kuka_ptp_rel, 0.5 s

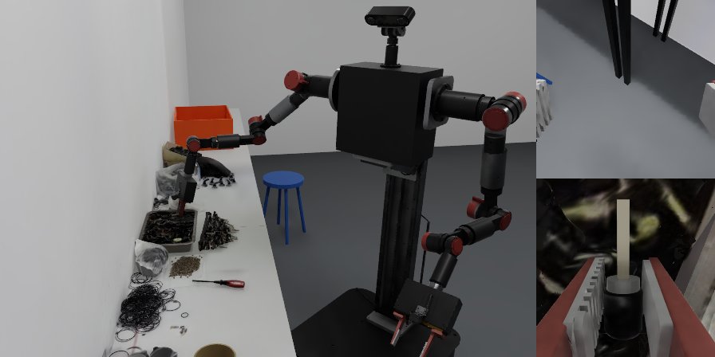R joints 109 -44 -77 -53 40 74 -13, 403 -731 52, 25 -10 -96, -38 -93 0, 17. L joints -79 -89 103 -101 17 44 -20, 548 396 81, 75 2 -67, 0 -100 -2, 70. Torso joints 661. Base. Camera 1478 795 872, -68 -64 -34, -69 73 0

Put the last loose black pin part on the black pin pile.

R: PTP_REL {A1 -0.08, A2 0.81, A3 0.04, A4 -2.90, A5 0.32, A6 2.60, A7 1.34}
R: GRIP(0.0)
